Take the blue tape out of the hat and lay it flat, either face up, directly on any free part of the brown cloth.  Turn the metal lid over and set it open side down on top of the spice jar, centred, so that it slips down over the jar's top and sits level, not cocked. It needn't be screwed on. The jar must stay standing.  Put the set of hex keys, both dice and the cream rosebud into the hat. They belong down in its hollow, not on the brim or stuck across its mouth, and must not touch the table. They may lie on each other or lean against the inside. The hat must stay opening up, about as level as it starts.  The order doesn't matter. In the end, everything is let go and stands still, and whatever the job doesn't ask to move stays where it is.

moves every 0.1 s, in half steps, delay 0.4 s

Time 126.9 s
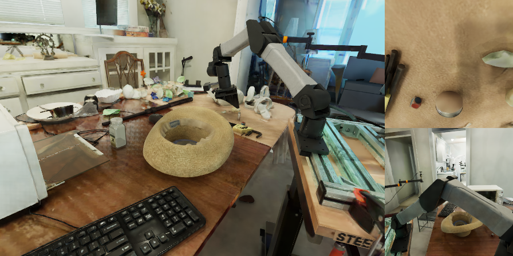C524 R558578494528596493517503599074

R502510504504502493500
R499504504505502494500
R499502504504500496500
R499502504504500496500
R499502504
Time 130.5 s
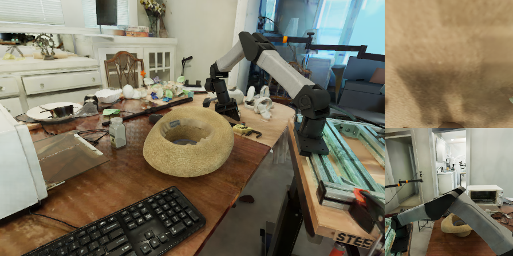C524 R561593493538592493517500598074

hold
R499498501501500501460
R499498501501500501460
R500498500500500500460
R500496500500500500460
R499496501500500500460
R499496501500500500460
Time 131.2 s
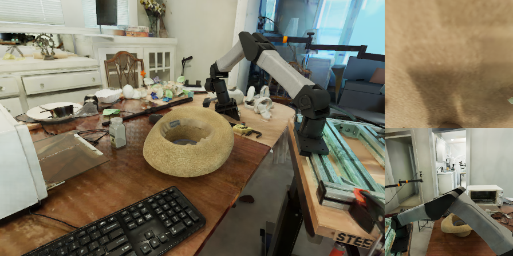C524 R561593493538592494517500599049

R499498501
R497498503
R497498503
R497498503
R497498503
R497498503
R497498503
R497498503
R497498503
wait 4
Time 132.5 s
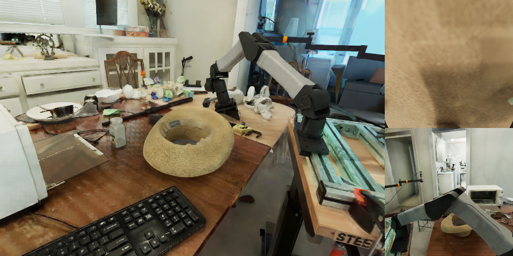C524 R561593493537592494517500599040

hold
R496468496500500503490
R491438492
R477412487503502511490
R460392490511502518490
R435382479514504526490
R420390457510504531490
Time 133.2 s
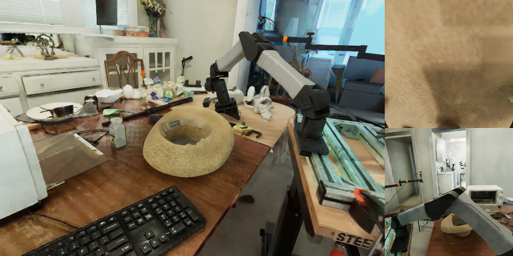C524 R561592492539592492517502599040

R418418441506506532490
R422438434503508532490
R427448435501510531490
R447462451500508524490
R444462454503508527490
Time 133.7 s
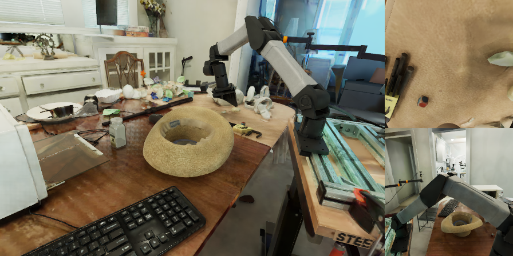C524 R553574490529596497517498599040

R439462452504510528490
R428454442504510531490
R440460453504508525490
R440460450503508527490
R440462447503510530490
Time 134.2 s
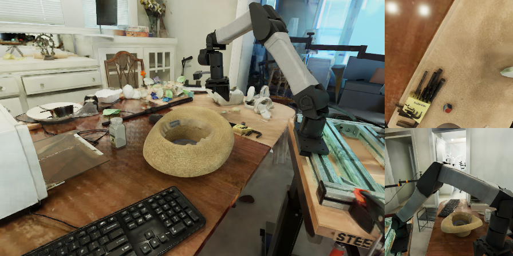C524 R542567481515599498519500598040

R431458439503512532490
R444462449503510527490
R443462447503510527490
R441466443503512530490
R434464436503512532490
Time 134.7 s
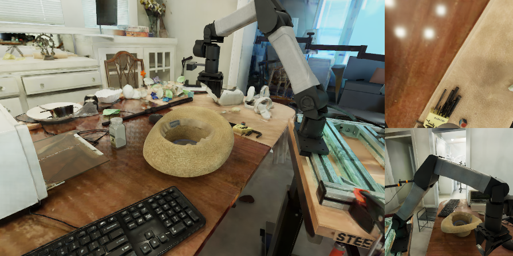C524 R530561474500600501523499597040

R450466445500510524490
R448466444501512525490
R444470443503514530490
R438468435504514531490
R433464425504514534490
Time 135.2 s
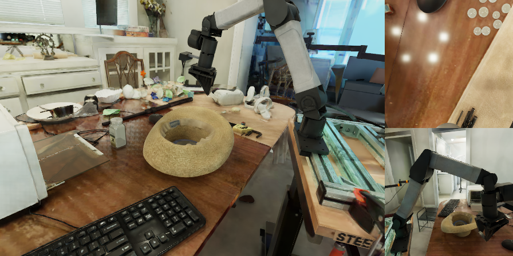C524 R517556466483598506527498596040

R435466423504516534490
R443472426503516532490
R447478427504518531490
R450482430505518529490
R458484434507518525490
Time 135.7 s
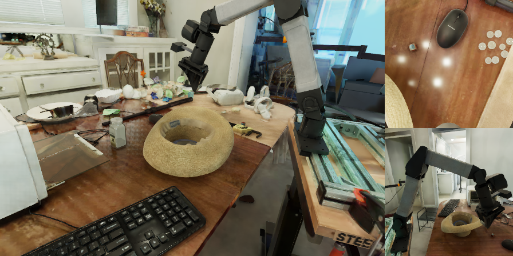C524 R504552459467593513532498595040

R459484435510520525490
R459486438512520528490
R464488442511520526490
R468492440511520526490
R468494440512520528490
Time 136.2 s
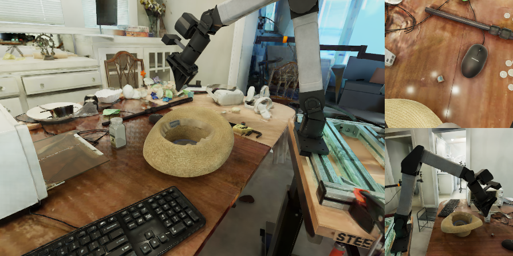C524 R488549445446582522538500593040

R474494443512518525490
R474496443512518525490
R472498445515518528490
R477504449512516525490
R479524448514516521490
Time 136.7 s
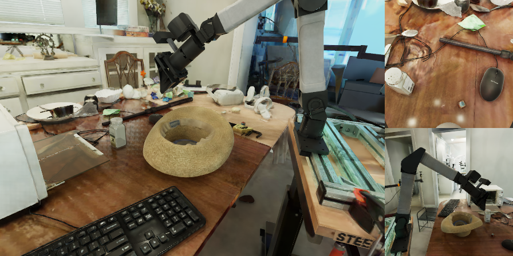C524 R476549434434568532543500590040

R475540453514516521490
R483554457512516514490
R483566462512514508490
R472564471512514511490
R464564483510512509490
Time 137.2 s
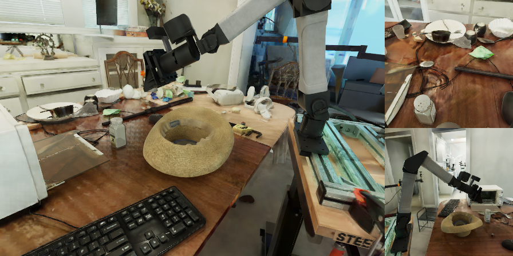C524 R463544419421544542548502588040

R460560490510508507490
R462534497509506508490
R465514503507504507490
R469508504506504505490
R471510505503502506490
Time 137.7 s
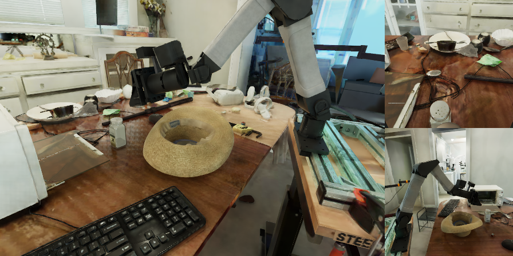C524 R454556411419532549552501585040

R476514505
R482514505
R483510504
R483508504
R483508506
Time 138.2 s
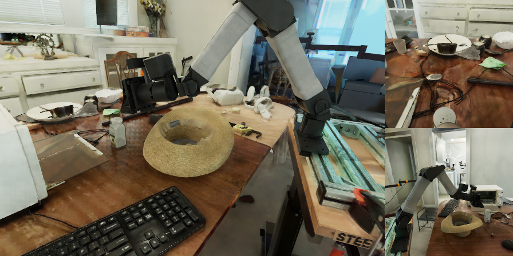C524 R447560412419528552554500584040

R485510508503500503490
R488508508
R493506507
R496502504
R496500504
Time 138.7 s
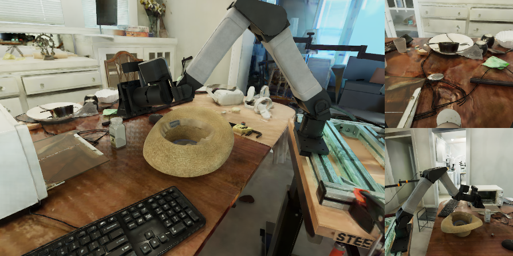C524 R444563412419528552554500584040

R496500504
R496500504
R499502504
hold
hold
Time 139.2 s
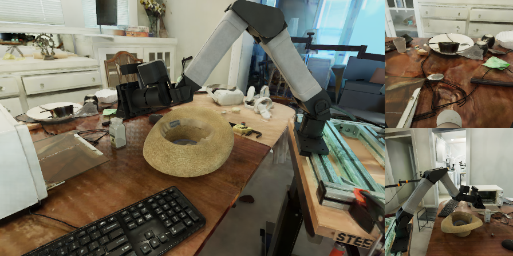C524 R443564412419527552554500584040

hold
hold
R489506506506500511490
R479510514511500518490
R485522516512500511490
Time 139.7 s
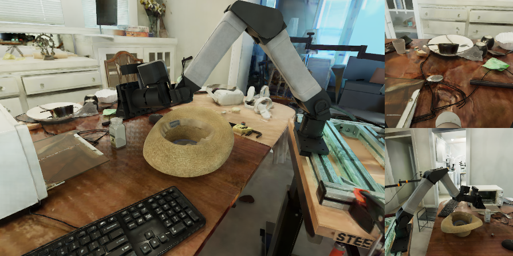C524 R443564413419526552554500584040

R492528517514502508490
R491516513515502511490
R491510510513502512490
R496510507509502505490
R499512507509502502490
R498510509509502505490
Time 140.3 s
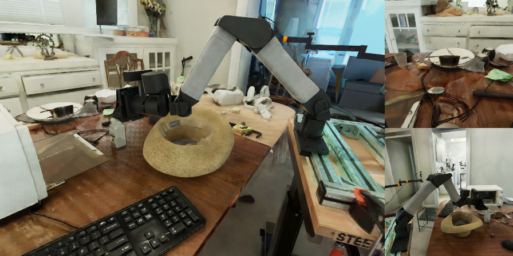C524 R439566415416512553554502584040

R496508507506502505490
R499512507
R500510506
R499502504
hold
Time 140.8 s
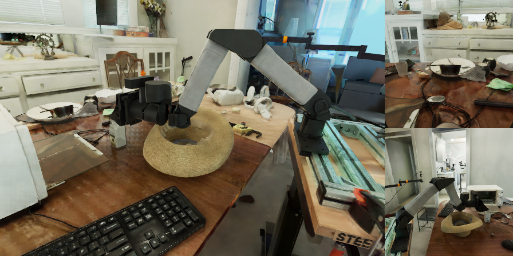C524 R437567416415502553553501585040

hold
hold
R497500503
R495502506
R493502507500502497490
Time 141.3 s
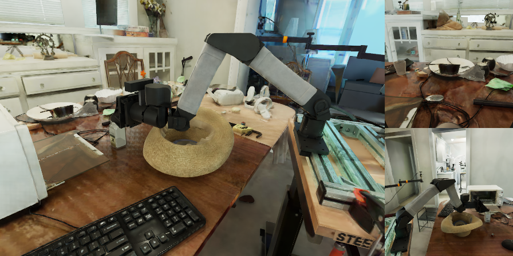C524 R437569417415502553553500585040

R493504507497502494490
R495508506492500485490
R494508503488500481490
R496496502482500481490
R501500501479500478490
R503500500478500480490
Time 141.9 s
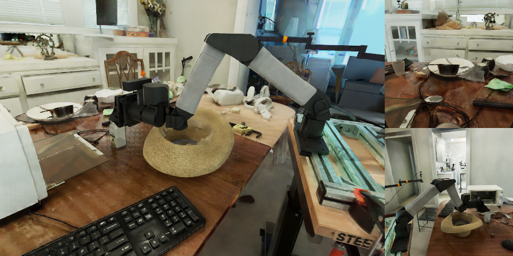C524 R436570418416504554554499584040

R504502498478500480490
R504502498480500484490
R506502497481498485490
R506502497486498492490
R506500497490498496490
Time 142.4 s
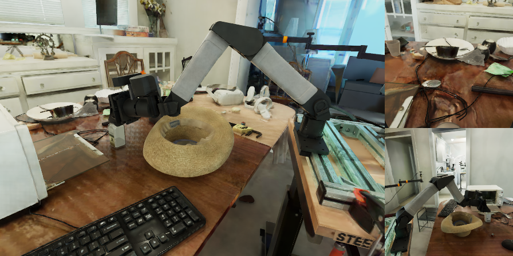C524 R435571419419523554555496584040

R508498497491498498490
R508500497493498496490
R508500497494498497490
R508498497494498497490
R508498497
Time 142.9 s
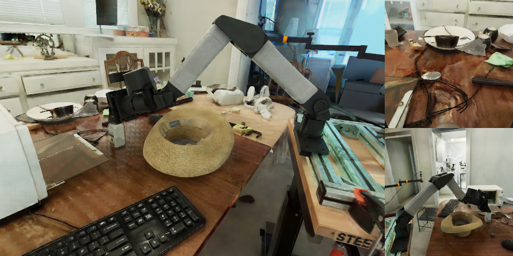C524 R434572419421532553555498584040

R508500497
R507498495
R506500497
R504500498
hold
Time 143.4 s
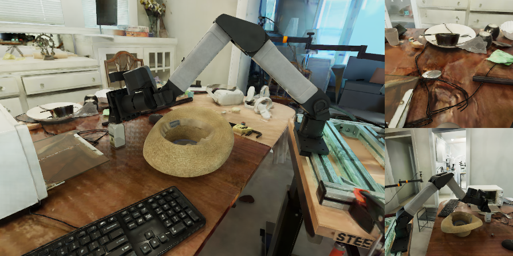C524 R434572419421534551554500584040

hold
hold
hold
R500498497500500500528
R500498497500500500528
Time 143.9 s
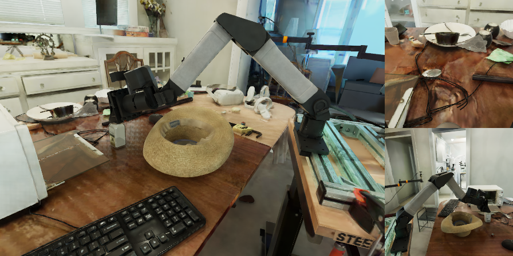C524 R435572419421534551554500584040

R500498497500500500527
R494492497500500503507
R493488499
R493488499
R493490499
R493490499
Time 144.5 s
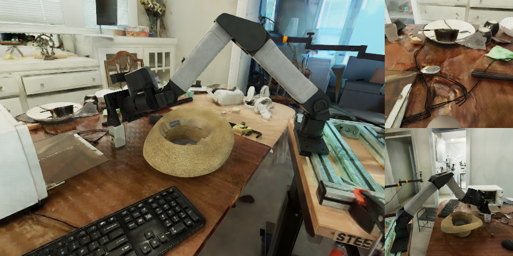C524 R436574419422536551554499584069

R503482494499498501500
R512476487496498502500
R522470482493494499500
R527470479488492495500
R530474473484488494500
R530478470483486492500
R541478464474482487500
R551476460470478483500
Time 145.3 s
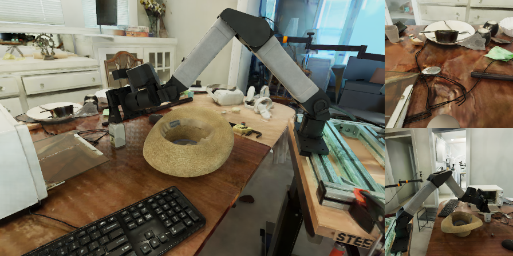C524 R438570418422537550554501584068

R561472458467478480500
R566470460467480477500
R550480470474486484500
R554490471480494484487
R572504472483500477487
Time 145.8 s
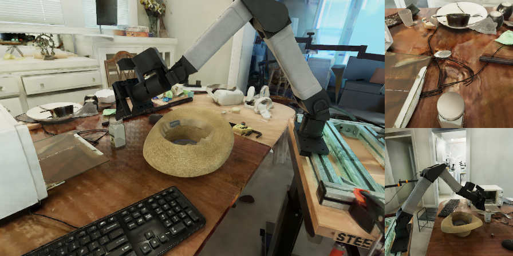C524 R447565411422552536545507589068

R585508472485502472500
R584504474488506475494
R582502475488508478489
R585506472489508476500
R561508478492506482500
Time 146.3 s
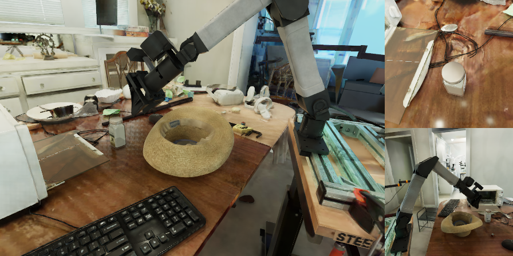C524 R461561406431569523543513589054

R561506480491506483493
R573504480491506481494
R590502476488506478500
R560500479489504485500
R561500478489504485500
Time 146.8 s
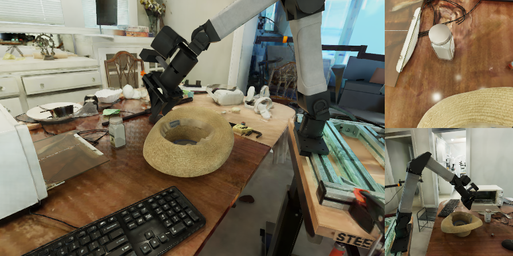C524 R476560402444580521549512586043

R568504479489504482500
R574504479488504481500
R557514479488504484500
R546524480491502486500
R539530484492502488500
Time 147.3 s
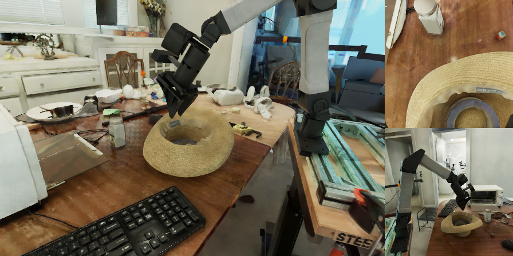C524 R490559399455588518554511584040

R528534488494500489500
R517530491495500493500
R510530493497500494500
R508534494498500493500
R505536494498500493500
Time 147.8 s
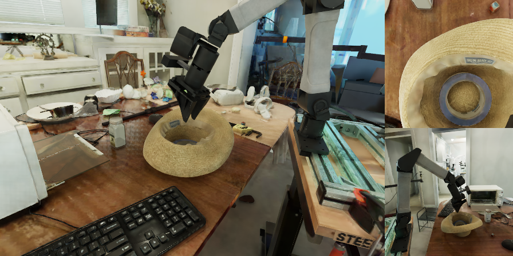C524 R499560397463592514557511581040

R507542495500500492500
R510548495498500490500
R514548494500498489500
R515544495500498489500
R513538495500498489500
